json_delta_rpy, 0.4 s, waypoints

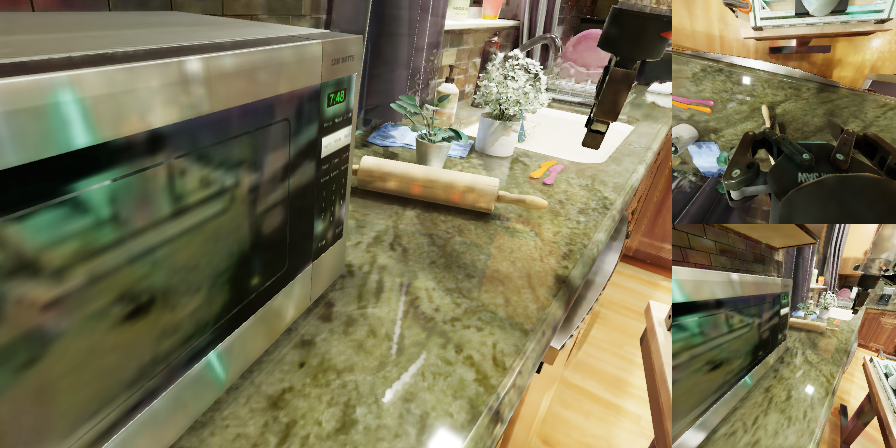R 314 -82 184, 7 -6 -100, 3 100 -6, 88. Camera 373 636 349, 36 -81 -46, -90 -44 7

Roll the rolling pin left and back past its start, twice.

{"arm": {"position": {"x": 37.5, "y": -52.5, "z": -43.3}, "rotation": {"roll": 2.1, "pitch": 3.0, "yaw": 6.2}}}
